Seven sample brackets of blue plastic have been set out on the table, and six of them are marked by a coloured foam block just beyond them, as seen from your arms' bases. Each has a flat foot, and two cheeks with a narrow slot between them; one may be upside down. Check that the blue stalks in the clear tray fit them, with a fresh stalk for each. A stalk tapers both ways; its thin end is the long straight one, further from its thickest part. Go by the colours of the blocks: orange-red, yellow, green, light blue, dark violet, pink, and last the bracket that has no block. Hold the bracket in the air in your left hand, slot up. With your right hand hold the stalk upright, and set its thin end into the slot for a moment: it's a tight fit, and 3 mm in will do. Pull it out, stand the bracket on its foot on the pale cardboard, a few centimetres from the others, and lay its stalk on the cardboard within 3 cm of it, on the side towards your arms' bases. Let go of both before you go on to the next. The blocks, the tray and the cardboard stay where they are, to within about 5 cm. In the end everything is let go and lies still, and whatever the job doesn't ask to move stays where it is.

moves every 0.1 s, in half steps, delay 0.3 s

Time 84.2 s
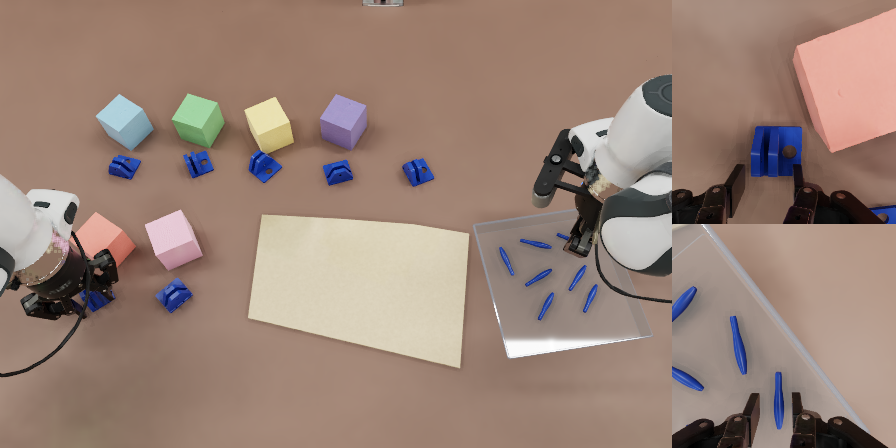C562 R587715357500600500548500588027e620559292 L397714332501600501581499558040e377549284

R504508500
R504508500
R504508500 L500496500
R504508500 L498496502
R504508500 L498496502
R504508500 L496496502
R504508500 L498496500
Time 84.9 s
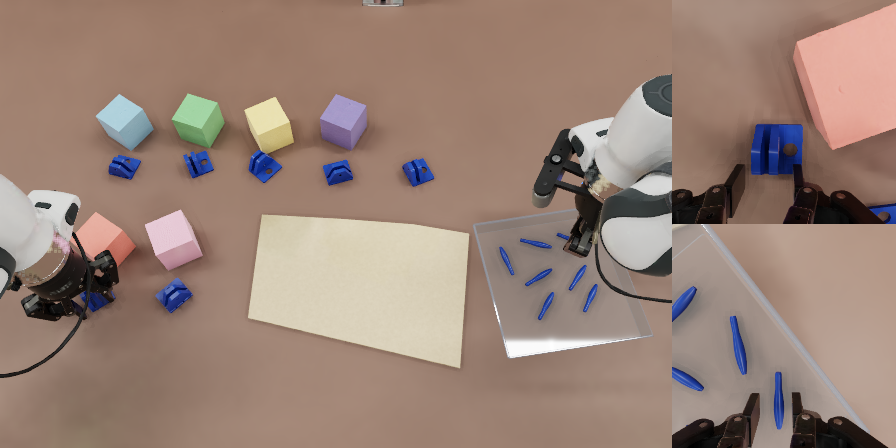C562 R587715357500600500548500588027e620559292 L397714332500600500581499558040e377549284

R504508500 L498496500
R504508500
R504508500
R504508500
R504508500
R504508500500500500472 L500502496500500500460
R504508500500500500472 L500502496498500500460
R504508500498500500473 L500502496498500500460
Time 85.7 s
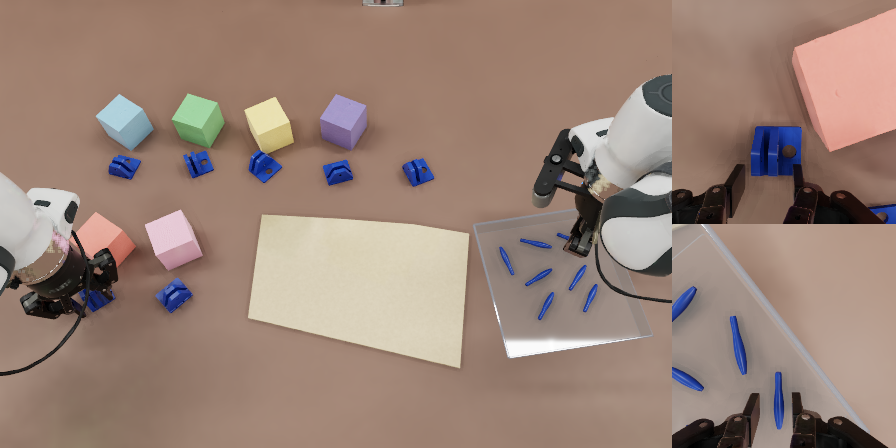C562 R587715357500600500548500588027e620559292 L397714332500600501582499558040e377548283

R500510492498500500487 L500502498500500500475
R500508490496500500492 L500500498500500500482
R500508490496500500492 L500500498500498500482
R500508490496500500492 L500500498500498500482
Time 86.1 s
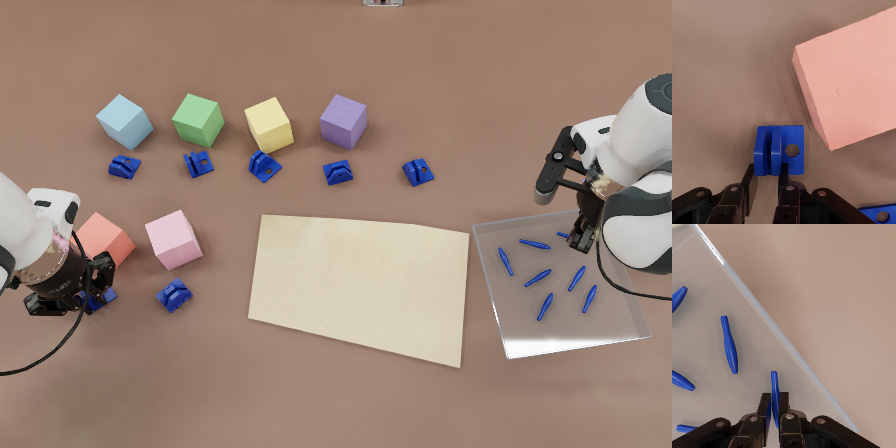C562 R587715358500600501549499587008e620559292 L397714332500600500582500557019e378548283

R500508490
R500508490
R500508490
R500508490
R500480490 L500474498
R500452490 L500448498
R500402490496516500492 L504402500500508500490
R498350490498532500492 L506362504504514502490
R492306488490554512492 L545356516508536500490
R487282482485570525492 L587364529512556496490
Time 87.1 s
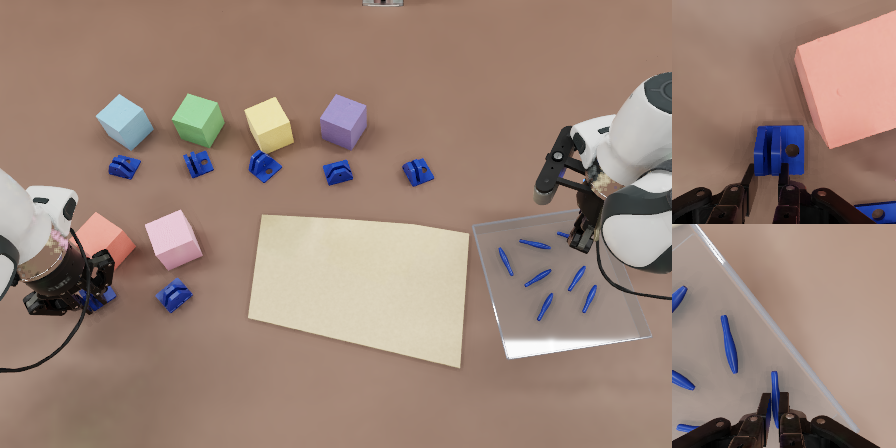C562 R587714358501600500550500587008e621558290 L397710332501600497581500559019e379547275

R455300484469582539492 L627408537512576492490
R427330487460588549492 L654452542508588490490
R392382496448588552492 L660486546506592490490
R368424505438586552492 L660506548502596490490
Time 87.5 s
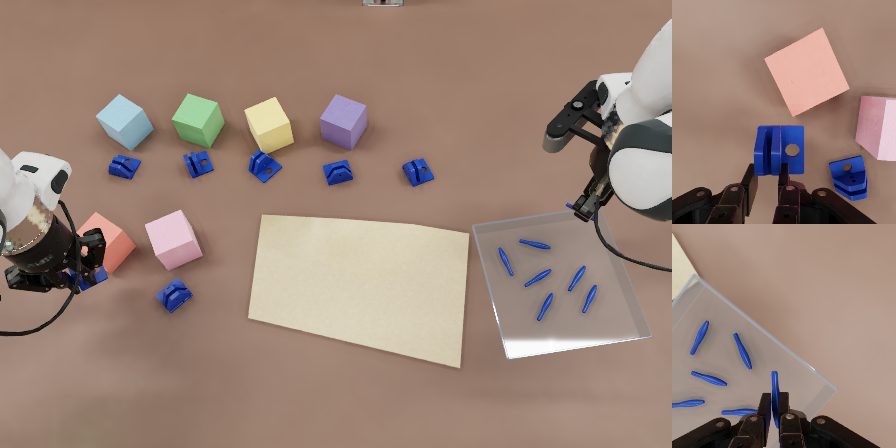C562 R584689359491599494575511566008e624551280 L404691334500600502592499539019e381544254

R356450511428582551492 L658516552502596490490
R349464520422580549492 L656520556504598492490
R347466526414574547492 L656522558508598492490
R347462530408570545492 L658520558510598494490
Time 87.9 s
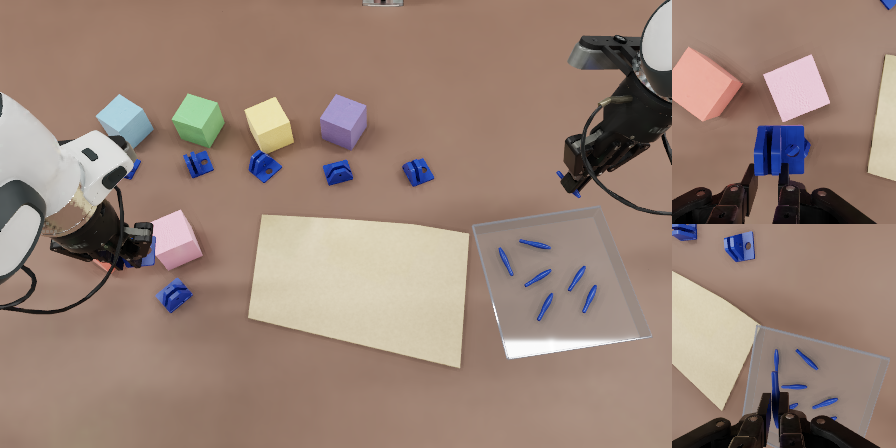C562 R568673358460589479588544518008e627550277 L424686338506600505600495492019e381545255

R343454532402562544492 L664520560512598494490
R341446536397556542492 L668518562512598494490
R335438538393546540492 L675518566512592494490
R329432540391540540492 L677518570512586494490
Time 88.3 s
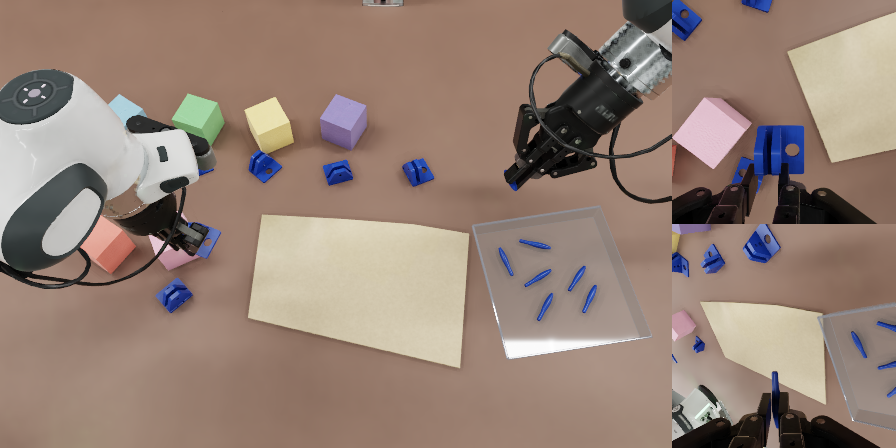C562 R547672359433565465574554460008e624559292 L444686344510599507583495445019e385546268

R323428540393530538492 L659520568510568494490
R319426543397524538492 L640522563506552494490
R331438532417516533492 L608524552502532496490
R345448524435510528492 L586522543500518498490
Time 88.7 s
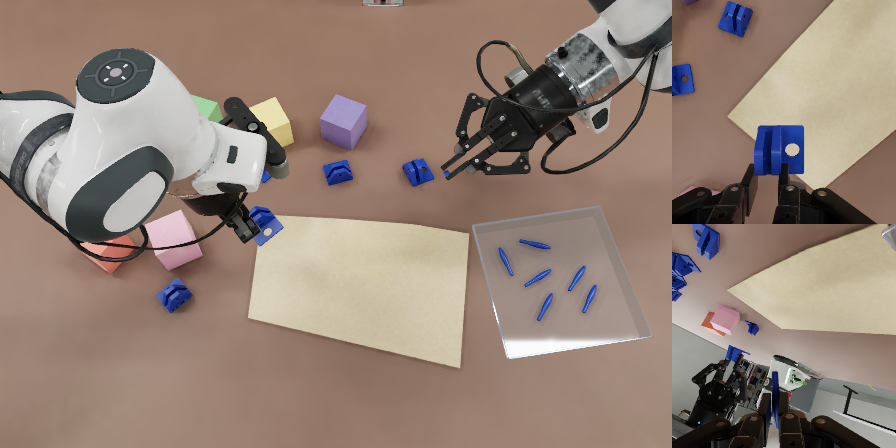C562 R524668362416532456553528420007e621573307 L465685351515599509552500415019e390549280

R374460513463506523492 L559518530498510500490
R396464506481504519492 L543514522498506500490
R422462505493504516492 L531510519
R440460508498506512492 L527506519
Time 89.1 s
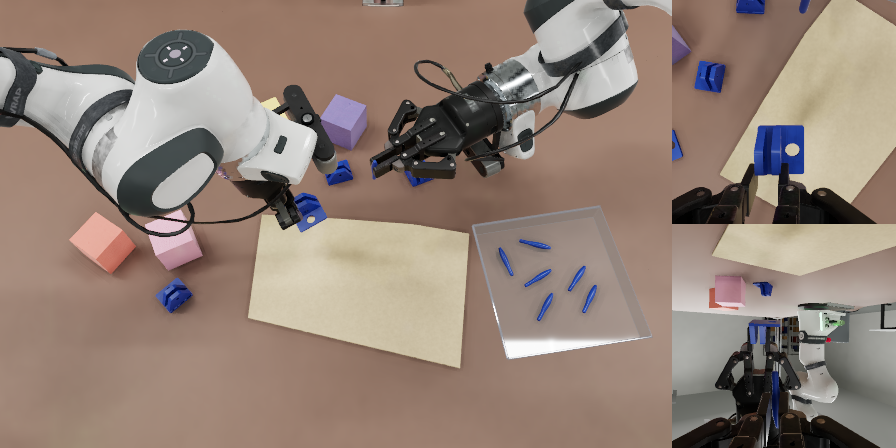C562 R502668363412507454546499411007e616588316 L477686356518598508541500409019e393553288

R454456514500506512492 L525506519
R463454515500506512492 L527504517
R471450517498506512492 L527504517
R477450519498508512492 L527504515
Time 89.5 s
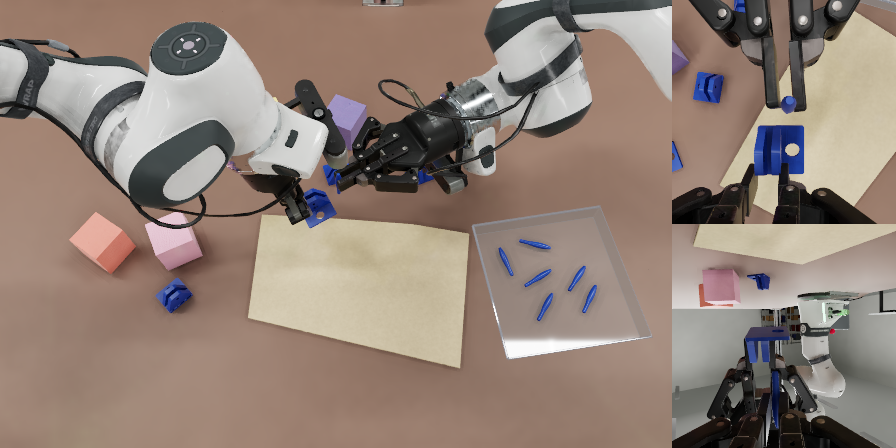C562 R493671360412505453547497412007e611595318 L479685357518598508541500409019e394554290

R481450521498508512492 L527506515
R483450521500508512492 L525508515
R485450521501506514492 L522510513
R485448519501506514492 L520512513
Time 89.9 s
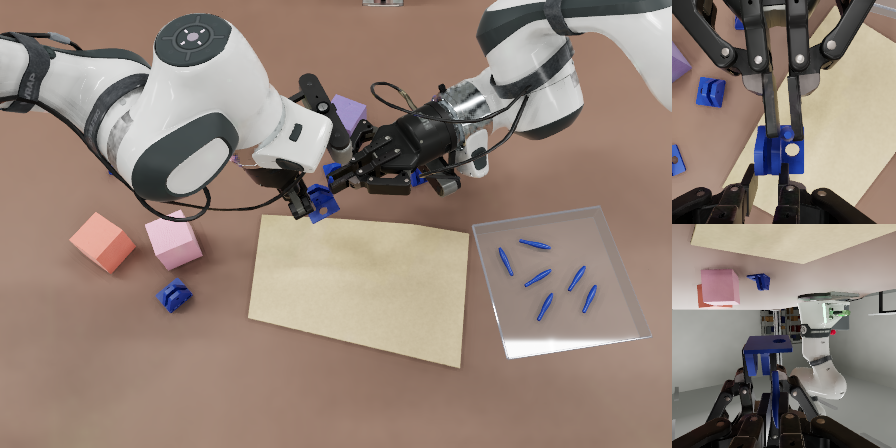C562 R491671360412505453547497412007e610595318 L481683358518598508540500408019e394554289

R489456516500504512492 L518514511
R496468510500504508492 L518516511
R502482506 L518516511
R506492502 L518516511
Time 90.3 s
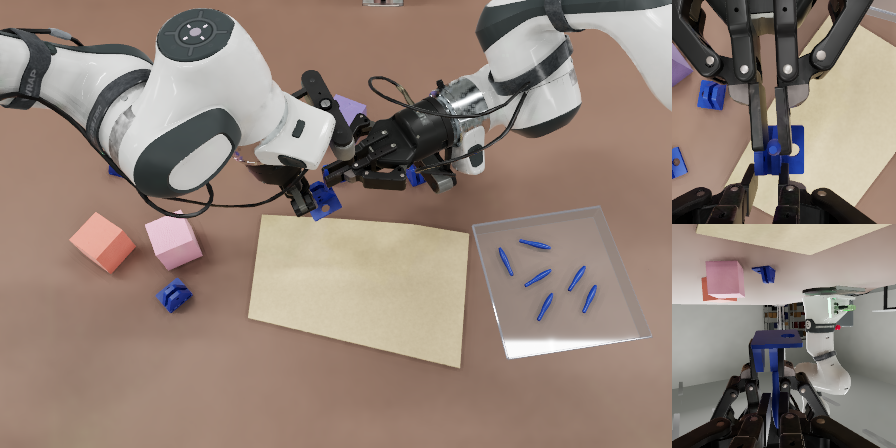C562 R489667362411502454546498411007e610595318 L481682358518598508540500408019e395554290

R506498498 L516516511
R504502494 L514514509
R502502492 L508510506
R502502490 L504504504
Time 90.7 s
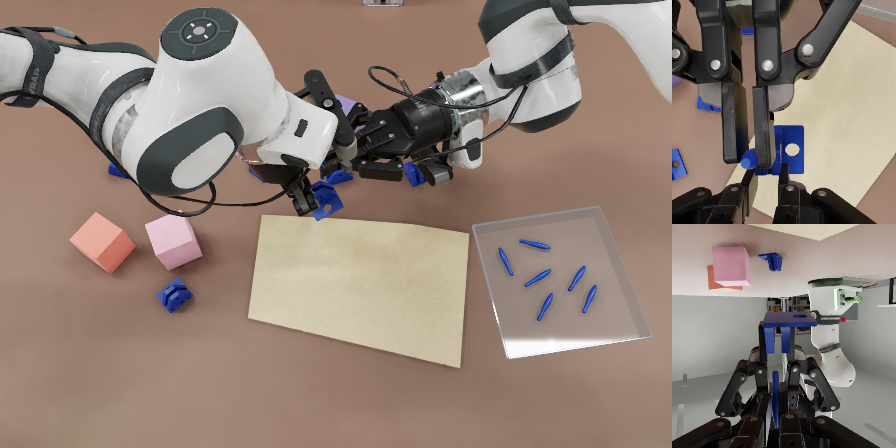C562 R489664363410500456544499410007e611595318 L482683359518598508540500408019e395554291

R502502492
R502500494 L496494498
L496494496
L496494496
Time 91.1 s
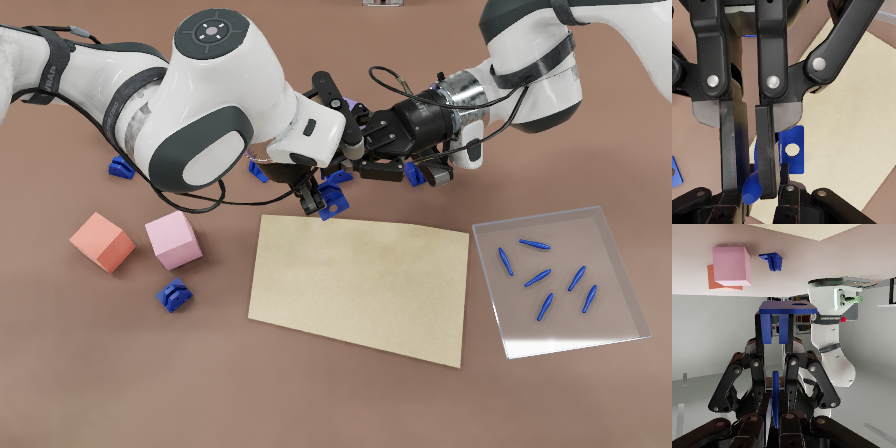C562 R489665363410500456544499410007e611595318 L484685360518598507540499408019e396556293

R502496500 L494494496
L494494496
L494494498
L494496496
L494496496
L494498496
L494500496
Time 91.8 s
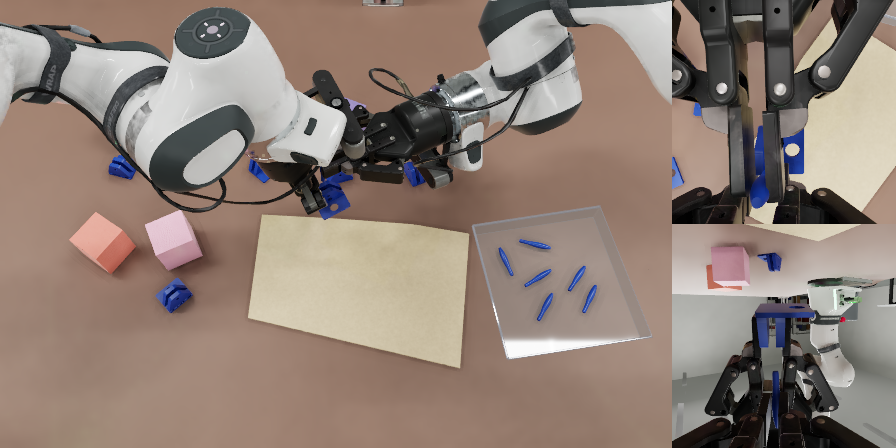C562 R489665362410499456544499410007e611595318 L484685360518598507540499408019e396556293

L496502496
L496504496
L498502498
hold
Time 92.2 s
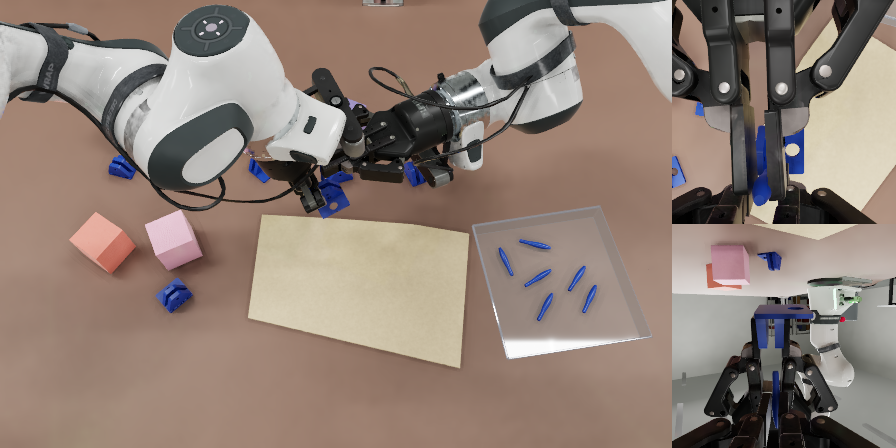C562 R489664362410500455545499410007e611595318 L484684360517598507540500408019e396556293

hold
hold
L504494500
L508486498
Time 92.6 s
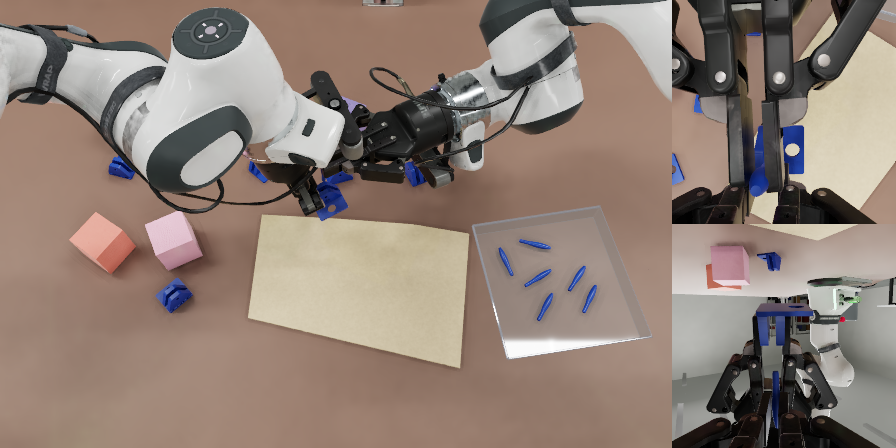C562 R489664362410500456544499410007e611595318 L483684360517598507540500408019e396555292

L508480498
L508476496
L508476494
L506478492
L506482492
L506486492
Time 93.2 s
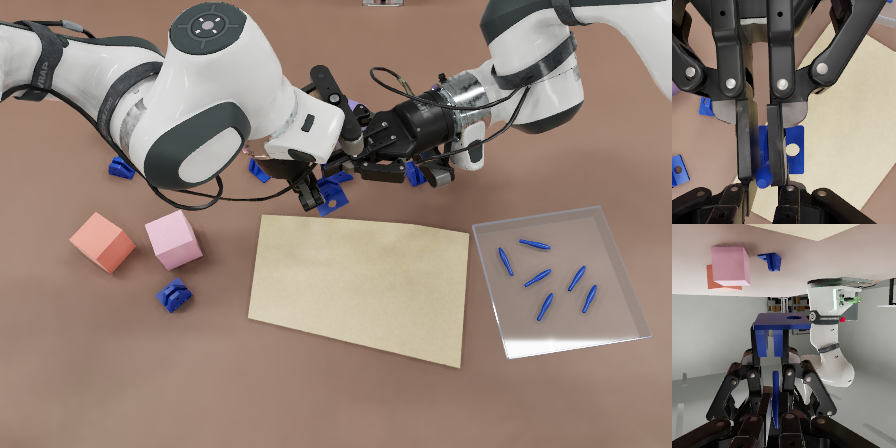C562 R489664362410500456544499410007e611595318 L484681360517598509540501408019e395555291

L508490492
L508492492
L508492492
L508492492
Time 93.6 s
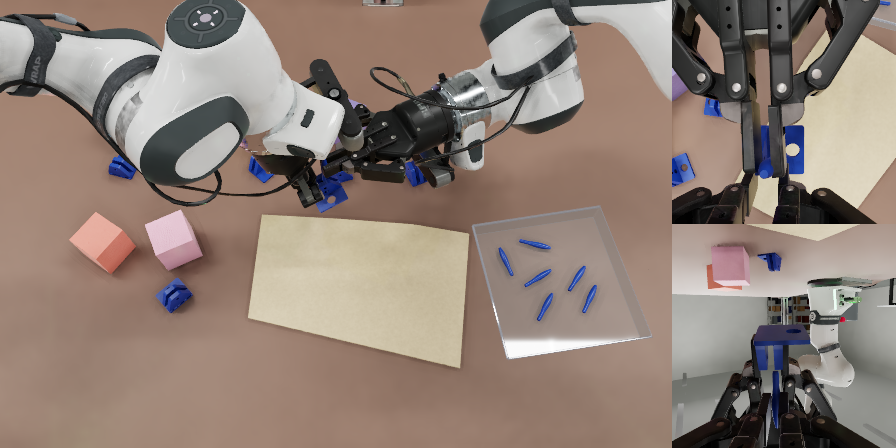C562 R489664362410500456544499410007e611595318 L483679360517598509540502408019e395554289

L508490492
L508488492
L508484492
L508482492
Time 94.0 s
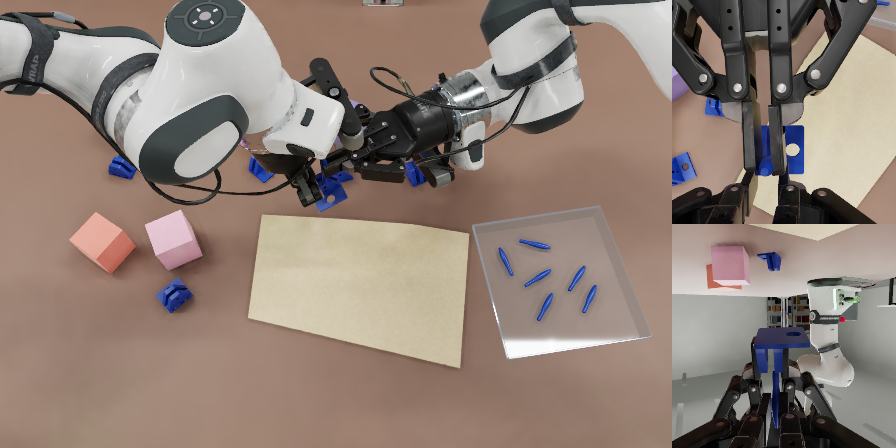C562 R489664362410500455545499410007e611595318 L483679360517598509539502408019e395553289

R500506500 L510484494
R500506500 L510486494
R502508502 L512488494
R502508502 L512488496
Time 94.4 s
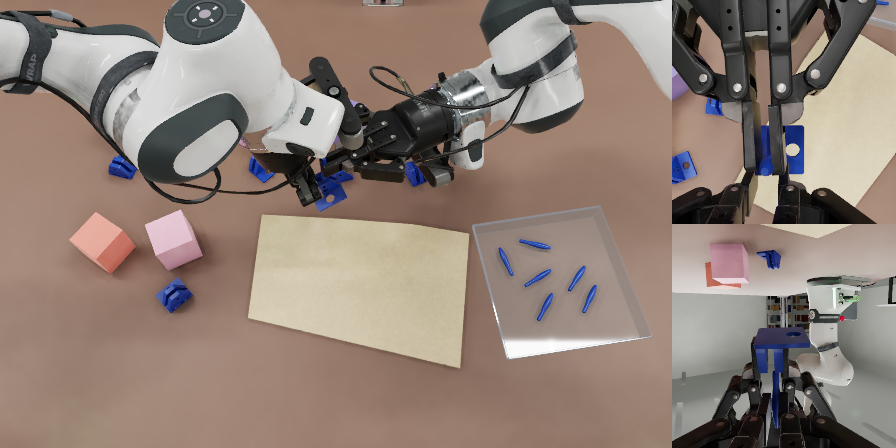C562 R489664362411499455545500411007e611594318 L483678360516598509539502408019e395553289

R502508502 L512488496
R502508502 L510488496
R502508502 L510486500
R500504502 L506490504
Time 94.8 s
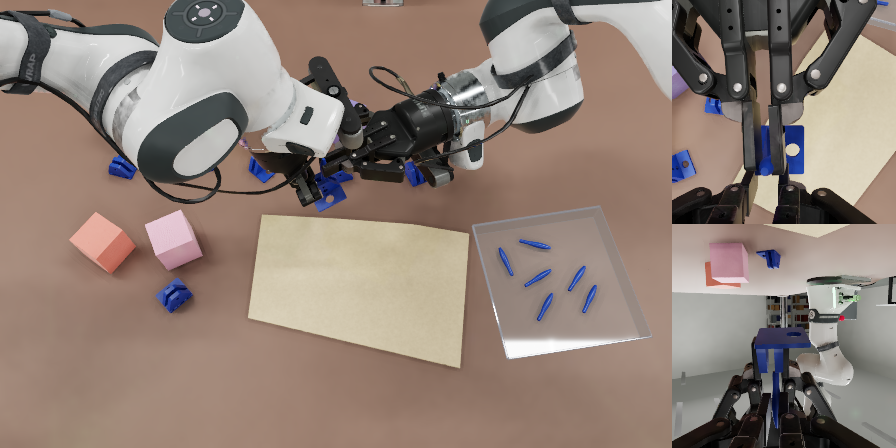C562 R489664362411499455545499411007e611594318 L483678359516598508540501409019e394553288

R496496500
R492492500 L500508502
R494494500 L500508504
R494494500 L500508504
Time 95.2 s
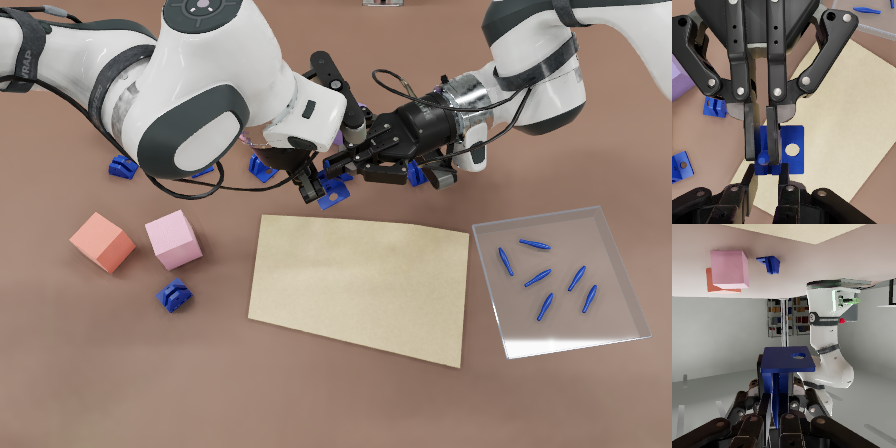C562 R490665362410500456544499410007e611594318 L484675359517598508540500408019e394553287

R494494500 L502508504
R494494500 L502508502
R496494500 L502508502
R496494498 L504508502
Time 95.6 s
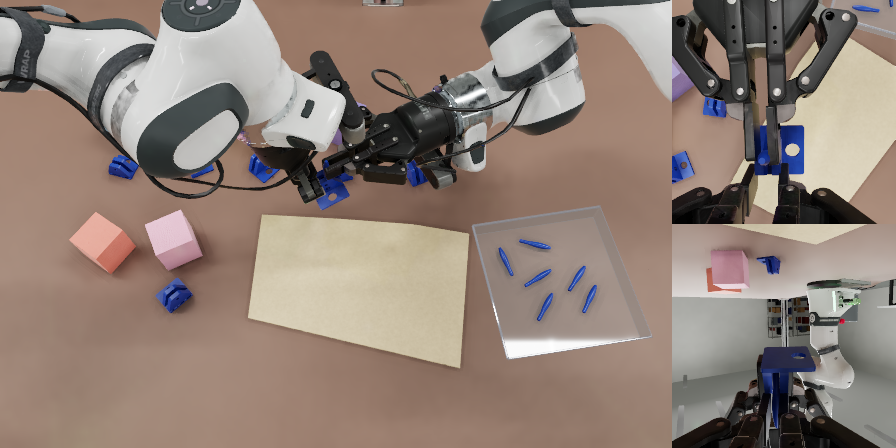C562 R490665362410500456544499410007e611594318 L484675359517598507540500408019e394553287

R498496498 L504508502
L504506502
R504502502 L504502502
R504502502 L504500502
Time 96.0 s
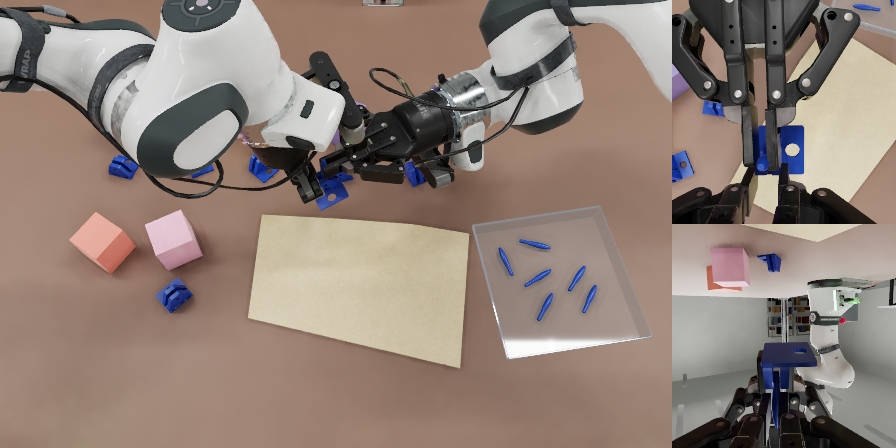C562 R489664362410500456544499410007e611594318 L484676359517598507540499408019e394553288

R504502502 L502498502
R504502502
R504502502
R504502502
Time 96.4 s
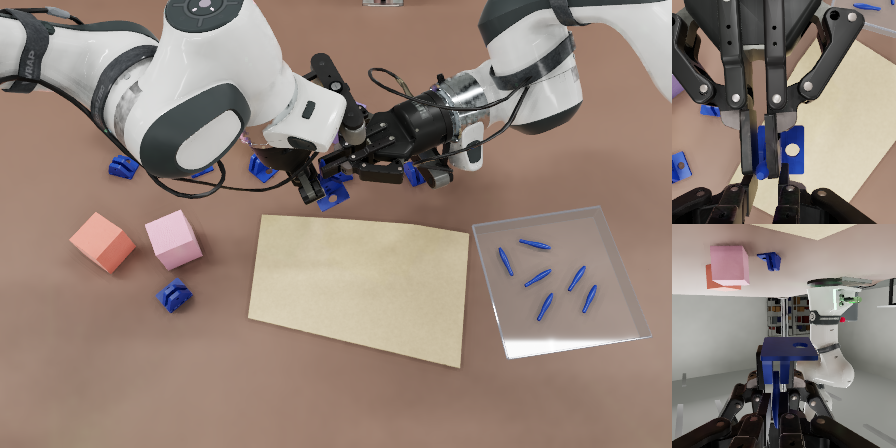C562 R489664362410500456544499410007e611594318 L484676359518598507540499408019e394553288

R504502502 L500504500
R504502502 L500510500
L500518498
L498528498
L496536498
L496540498
R500496500 L494538498
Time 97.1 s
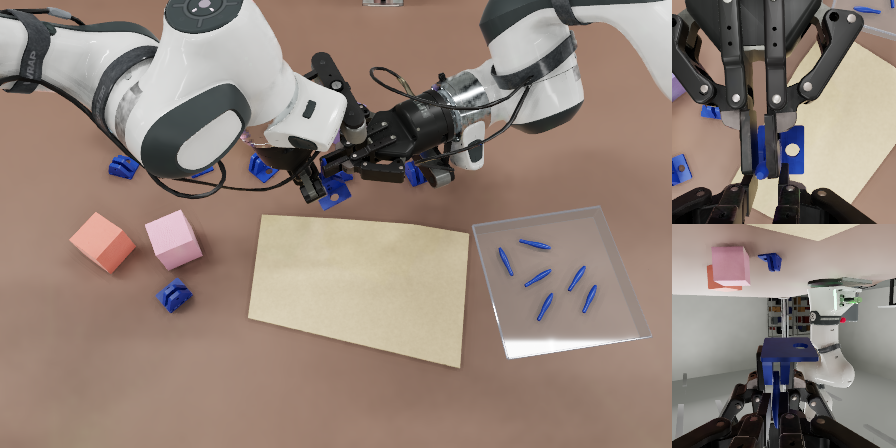C562 R489664362410500456544499410007e611594318 L485677360518598507540499408019e395554289

R500492500 L494534498
R524482507500500494492 L502528500
R551470516501500486492 L510522500
R559468518501498484492 L512516500
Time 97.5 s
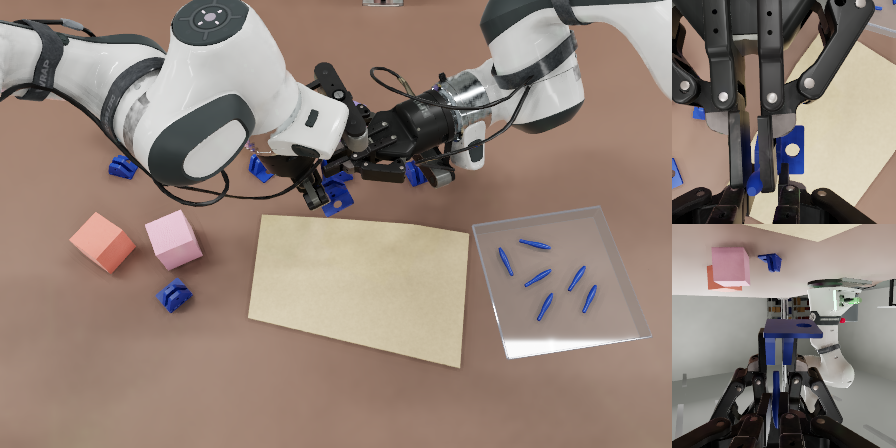C562 R489664362410500456544499410007e612594318 L486682359519598506540498408019e396555292

R578474507501500474492 L522514499504502506490
R590486491501500464492 L532514501504506506490
R585496479501500464492 L532514501504506506490
R587508469502502456492 L540518501502508508490
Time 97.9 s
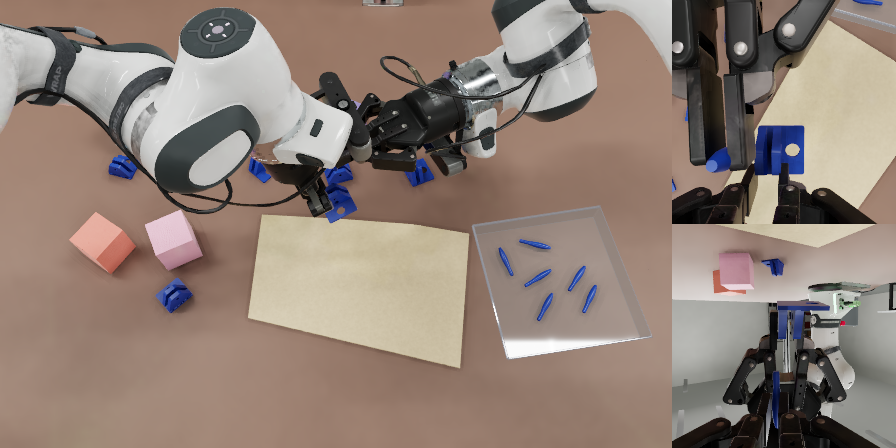C562 R495662367410505456544498410007e614591317 L487685358519598506538498408019e397557294

R589518465502504450492 L544520500502512510490
R567516468503506460492 L532516503502508510490
R569516467502508458492 L534516503502510510490
R573522465504508454492 L534516503502512512490
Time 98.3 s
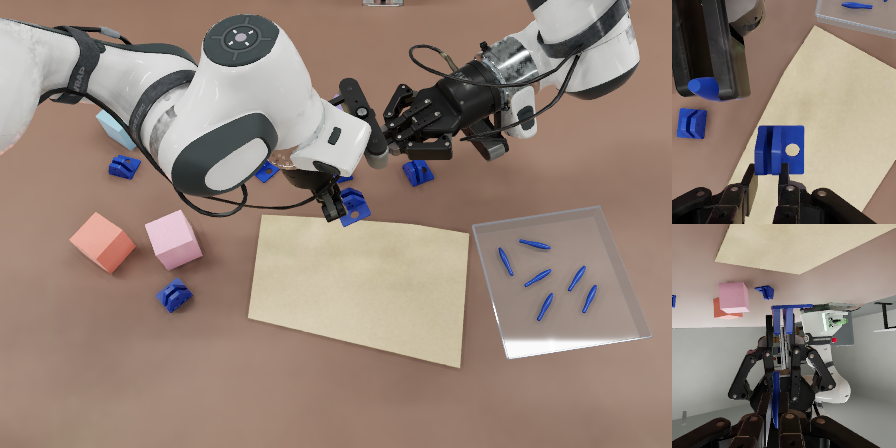C562 R508664367413522455544491410007e617582313 L493686358519598506532500405019e400559296

R579528465506510446492 L536516503503516514490
R583524465506512442492 L540516501503518514490
R583520465508514442492 L542516502502520512490
R583516463508514444492 L540518503502522512490
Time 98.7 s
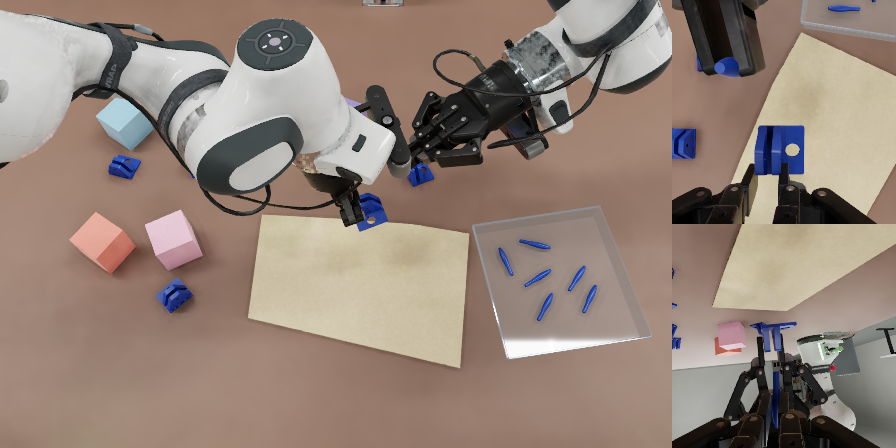C562 R518669364419540458538484409007e618572306 L499688357516599505526501403019e403562299

R583516463510516444492 L538518505502522512490
R583518465510516446492 L536518505503522514490
R583518465512518446492 L538518505503522514490
R581516467512520448492 L538516505503522514490
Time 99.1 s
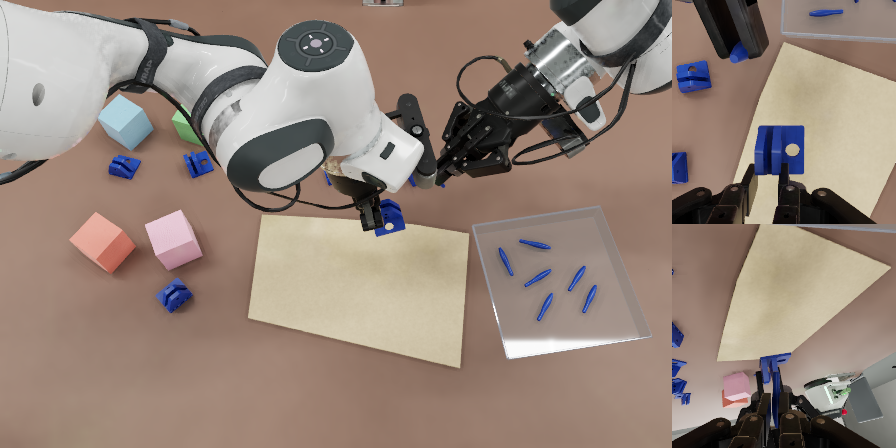C562 R529674362431564464528478407007e618564297 L506689356514599503516501401019e408566301

R581516467514520447492 L540516505502522512490
R583514467514520449492 L540516505502522512490
R585514467514522451492 L540516505502524512490
R585514467516522451492 L542516504502524512490
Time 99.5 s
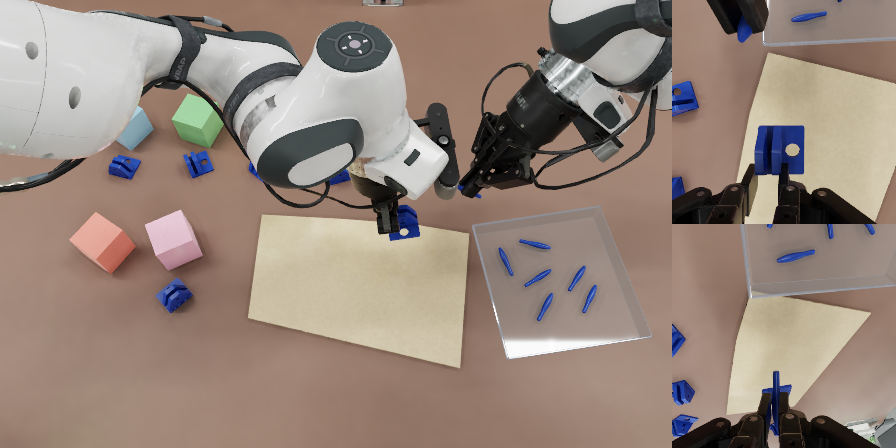C562 R540679360450582473514477404007e618558289 L512691355511599502505501400019e412571304

R587514467518524453492 L544518502502522512490
R587514467520524453492 L546520502502522512490
R591514465520524455492 L548526502500522512490
R595516465520524457492 L550530502500522512490
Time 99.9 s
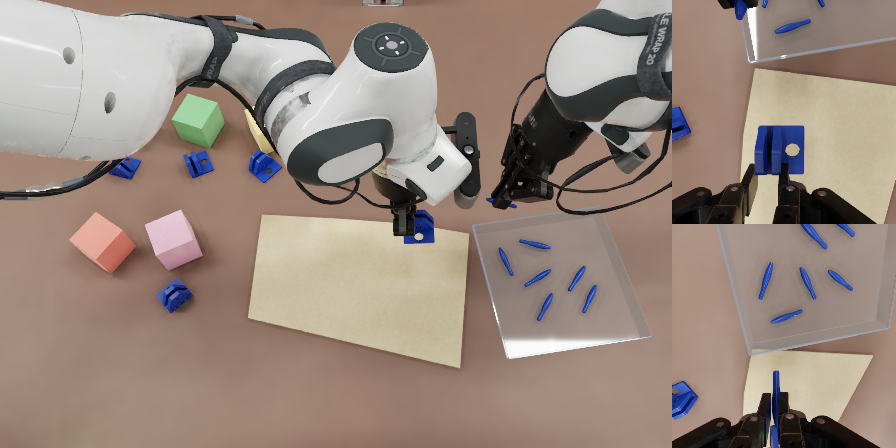C562 R552684357471594484499483401007e618554282 L518693355508600501494501400019e417576306

R595516465517522467492 L544536504502520510490
R595516465513520478492 L536540507502518510490
R587514467509518486492 L528538507502516510490
R587512469508516492492 L516538509502512508490
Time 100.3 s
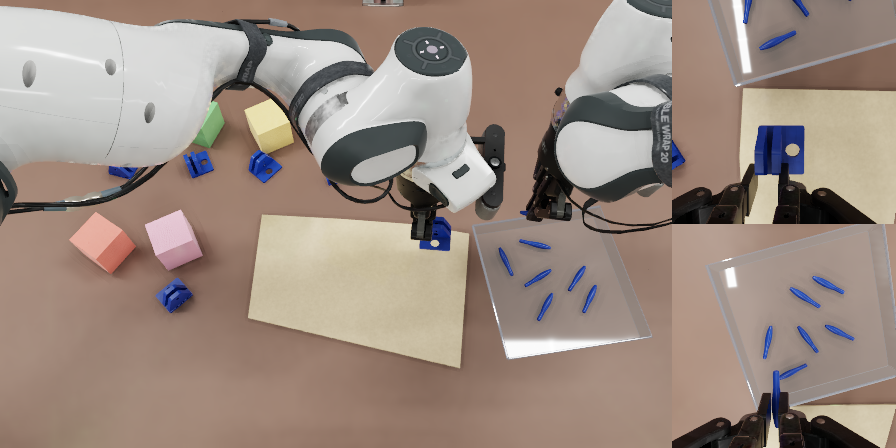C562 R565689355494600495486495401007e619551277 L525696354505600499483500401019e422583307

R579508469506514498492 L510536510504510508490
R565504472504512500492 L502532510504508508490
R543496476504508502492 L500532508504506508490
R525488483504506502492 L500532508504504508490
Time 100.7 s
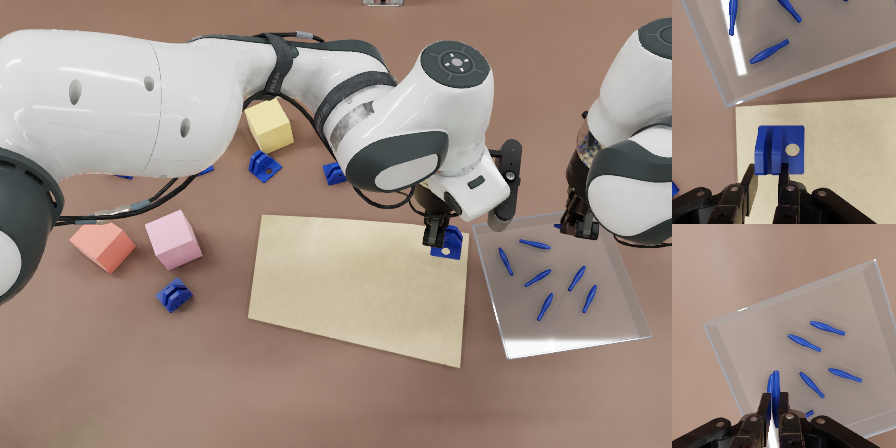C562 R578694352500600499479499402007e620550275 L529702354503600498477498403019e426590309

R514482487 L500530506506502506490
R508482490 L500530506506502506490
R508482490 L500526508506502506490
R508482490 L502524510508502504490
